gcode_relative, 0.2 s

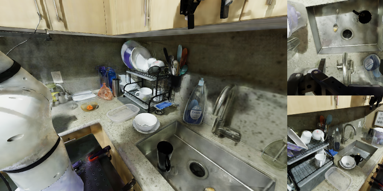R 424 -178 562, 9 -17 -98, 23 96 -14, 89. Camera 56 -327 507, 63 66 -41, 73 -68 2

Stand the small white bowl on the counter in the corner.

G91 G1 X-0.9 Y14.2 Z-15.7 A-0.7 B0.2 C2.4 S89.2
